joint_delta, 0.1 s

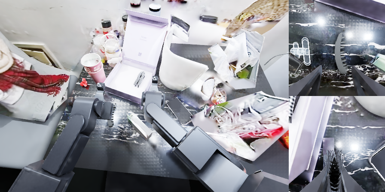R joints -15 -3 43 -78 -7 -50 65, 524 -21 37, 43 -6 -90, -12 -99 1, 19. L joints -2 -17 -18 107 13 16 -83, 444 200 82, 29 -3 -96, -11 -99 0, 54. Torso joints 27. Base. Camera 219 25 614, 50 0 -87, -1 -100 0

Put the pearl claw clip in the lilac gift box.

R501502508483513489529493 L500500500500500500500501
